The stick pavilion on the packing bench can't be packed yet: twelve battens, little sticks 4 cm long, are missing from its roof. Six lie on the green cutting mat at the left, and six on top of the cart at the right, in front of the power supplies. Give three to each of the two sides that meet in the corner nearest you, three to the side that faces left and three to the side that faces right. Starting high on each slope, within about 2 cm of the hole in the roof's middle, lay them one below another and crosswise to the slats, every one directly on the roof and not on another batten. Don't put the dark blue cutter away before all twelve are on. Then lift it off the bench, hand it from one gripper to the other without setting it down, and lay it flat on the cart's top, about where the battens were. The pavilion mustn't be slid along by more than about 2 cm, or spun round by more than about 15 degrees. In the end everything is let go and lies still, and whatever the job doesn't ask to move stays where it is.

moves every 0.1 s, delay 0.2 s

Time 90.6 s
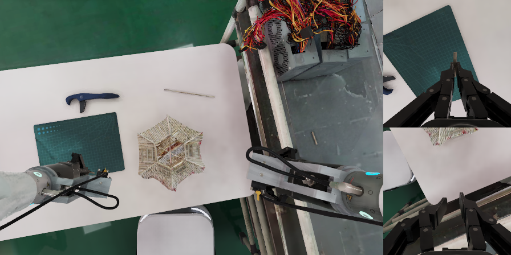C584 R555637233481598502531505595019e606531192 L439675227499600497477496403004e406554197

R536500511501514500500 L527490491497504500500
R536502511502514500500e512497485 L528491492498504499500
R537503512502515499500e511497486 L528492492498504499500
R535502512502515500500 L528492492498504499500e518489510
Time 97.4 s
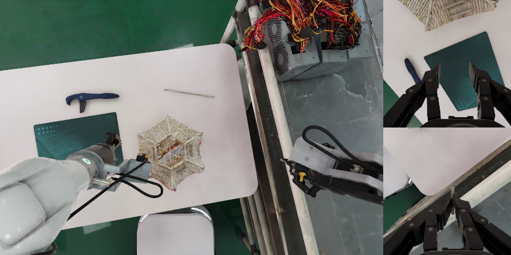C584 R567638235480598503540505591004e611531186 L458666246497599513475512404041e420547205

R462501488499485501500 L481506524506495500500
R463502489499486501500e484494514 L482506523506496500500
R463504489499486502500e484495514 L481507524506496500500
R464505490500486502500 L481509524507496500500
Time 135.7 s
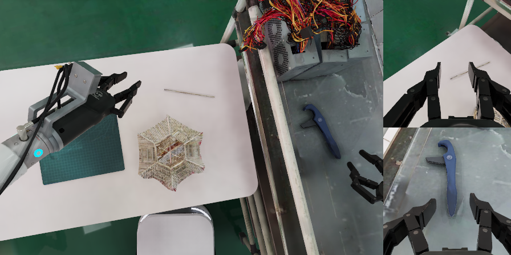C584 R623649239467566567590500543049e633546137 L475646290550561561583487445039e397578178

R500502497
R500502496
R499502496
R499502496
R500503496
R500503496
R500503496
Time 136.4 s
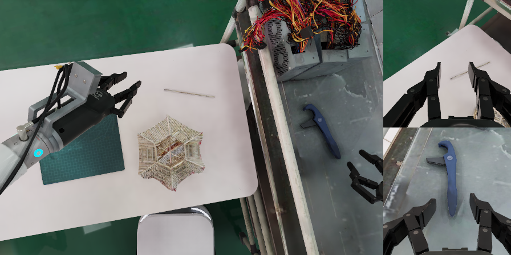C584 R623649239467566567590500543049e633546137 L475646290550561561583487445039e397578178

R499503496
R499503496
R499503496
R499503496
R499503496
R500502496
R500502496
R500502497
R501503497
R500503497
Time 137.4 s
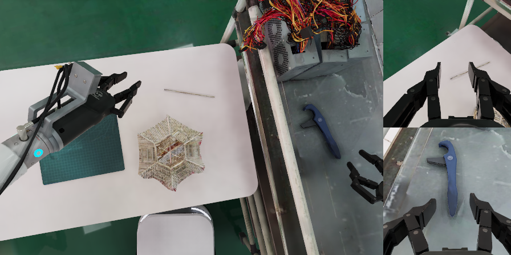C584 R623649239467566567590501544049e633546137 L475646290550561561583487445039e397578178

R500502497
R499502497
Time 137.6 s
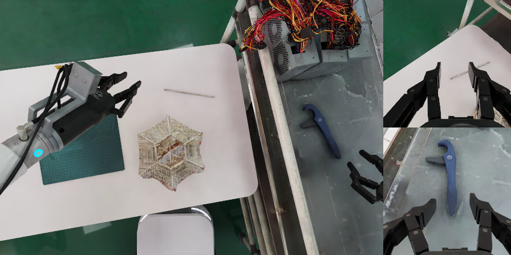C584 R623649239467567567590500543049e633546137 L475646290550561561583487445039e397578178

done
